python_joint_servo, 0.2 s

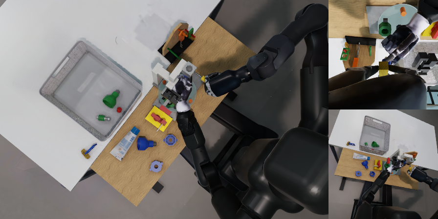R joints -76 -66 60 -45 -39 -4 32, 359 -126 252, 51 1 -86, -1 100 0, 13, tips -30 99 159, -34 133 174, -32 94 110, -52 98 108, -68 101 103. L joints -26 -10 -23 20 -38 -10 -10, 436 -115 198, -14 -66 73, 98 -21 0, 22, tips -6 112 159, -5 160 167, 9 105 109, 27 109 111, 48 115 108. Camera 356 140 1351, 6 -8 -99, -81 -59 0
right.servo_j([-1.323, -1.156, 1.053, -0.794, -0.678, -0.065, 0.567])
right.gripper.move(0.013)
right.move_thumb(-0.030, 0.099, 0.159)
right.move_index(-0.034, 0.133, 0.174)
right.move_middle(-0.032, 0.094, 0.110)
right.move_ring(-0.052, 0.098, 0.108)
right.move_little(-0.068, 0.101, 0.103)
left.servo_j([-0.457, -0.178, -0.404, 0.352, -0.671, -0.174, -0.177])
left.gripper.move(0.022)
left.move_thumb(-0.006, 0.112, 0.159)
left.move_index(-0.005, 0.160, 0.167)
left.move_middle(0.009, 0.105, 0.109)
left.move_ring(0.027, 0.109, 0.111)
left.move_little(0.048, 0.115, 0.108)

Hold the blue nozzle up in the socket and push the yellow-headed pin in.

right.gripper.move(0.000)
right.move_thumb(-0.030, 0.098, 0.159)
right.move_index(-0.034, 0.134, 0.174)
left.servo_j([-0.462, -0.176, -0.405, 0.318, -0.668, -0.146, -0.154])
left.gripper.move(0.015)
